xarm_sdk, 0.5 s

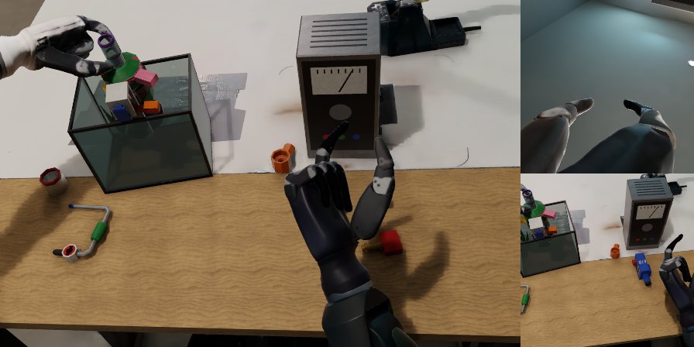R 430 -155 261, 77 -38 52, 45 89 -1, 36, tips -19 73 181, -21 133 190, -26 87 129, -44 91 126, -64 96 121. L 591 223 235, 2 -87 -49, 99 -4 12, 23, tips 10 97 157, 9 152 162, 19 114 109, 37 109 105, 54 114 103. Camera 12 -189 710, 60 23 -76, 19 -97 -14
right.set_servo_cartesian([429.8, -155.3, 260.7, -1.0, 58.8, -27.5])
right.set_gripper_position(366)
right.move_thumb(-18.7, 73.0, 181.0)
right.move_index(-20.6, 132.8, 190.0)
right.move_middle(-26.3, 87.1, 128.5)
right.move_ring(-43.8, 90.8, 126.4)
right.move_little(-64.5, 96.0, 121.0)
left.set_servo_cartesian([590.6, 222.7, 235.2, 166.4, 60.0, 76.0])
left.set_gripper_position(243)
left.move_thumb(10.4, 97.3, 157.4)
left.move_index(9.4, 151.6, 162.2)
left.move_middle(19.4, 114.2, 109.3)
left.move_ring(36.5, 109.3, 105.4)
left.move_little(54.0, 113.6, 103.0)

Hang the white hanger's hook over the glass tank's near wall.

right.set_servo_cartesian([429.9, -155.4, 260.4, -1.0, 58.8, -27.5])
right.set_gripper_position(407)
right.move_index(-20.6, 132.6, 190.0)
left.set_servo_cartesian([586.6, 222.0, 224.1, 166.3, 60.4, 76.5])
left.set_gripper_position(0)
left.move_thumb(10.3, 97.0, 157.5)
left.move_index(9.4, 151.5, 162.2)
left.move_ring(36.5, 109.4, 105.2)
